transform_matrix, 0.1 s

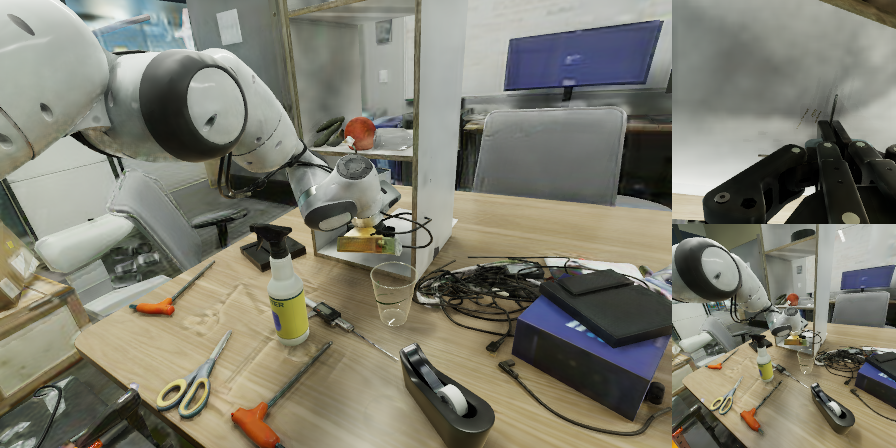R 842 67 39, 53 20 -82, -34 94 1, 2. Camera 125 -341 486, 73 54 -42, 56 -82 -8
matrix: -0.772 -0.343 0.535 0.842 -0.277 0.939 0.202 0.067 -0.572 0.008 -0.820 0.039; gripper: 0.002

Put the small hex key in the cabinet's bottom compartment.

matrix: -0.767 -0.350 0.538 0.847 -0.292 0.937 0.194 0.067 -0.572 -0.008 -0.820 0.030; gripper: 0.000
